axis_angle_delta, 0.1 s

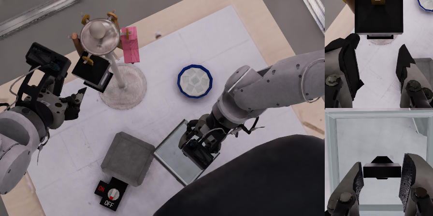R 258 -75 135, -19 66 -73, 94 33 6, 39. L 460 104 381, 43 -56 -71, -80 -61 0, 35. Camera 195 35 1134, 19 -10 -98, -45 -89 0

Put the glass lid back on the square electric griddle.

right position: 1.4 2.7 0.5; rotation: 0.13 -0.17 0.98 3.1; gripper: 2.4
left position: 0.0 0.0 0.0; gripper: 3.6
